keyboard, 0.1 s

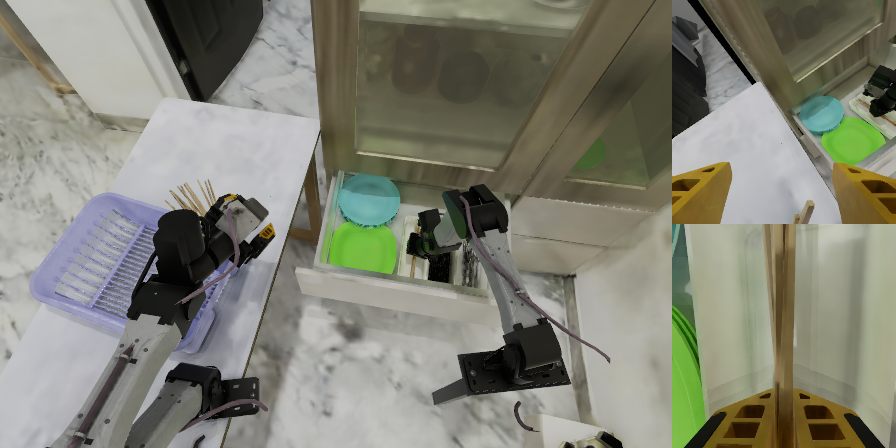R 230 1192 545, -19 92 34, 94 27 -19, 6. L -173 648 369, 44 39 81, 73 37 -58, 63. Camera 860, -2 88 47, 100 2 0

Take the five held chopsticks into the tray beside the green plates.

R> d1 f3 k1 l2 x6 L> a2 f4 w1 x1
